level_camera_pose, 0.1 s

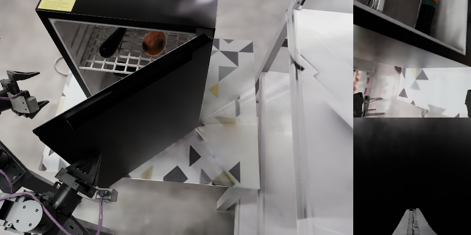R -196 635 205, 47 -1 88, 3 100 -1, 0. L -423 715 448, 68 39 62, 9 80 -59, 89. Camera 960, 0 90 44, 100 0 0
R451659301547499588503600499000 L394679362568539562509580441089

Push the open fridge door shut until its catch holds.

R446660309541500591499600500000
